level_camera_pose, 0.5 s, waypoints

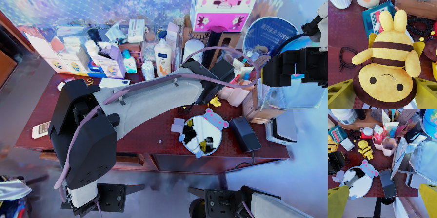R 286 252 214, 1 88 48, 100 0 -1, 94. L 70 452 294, -11 85 52, 98 2 18, 71. Camera 556, -2 88 47, 100 2 0
R572563304501588548600500499094 L518613324489585552598502518071

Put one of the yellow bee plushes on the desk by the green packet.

L486614343511585552598497483064
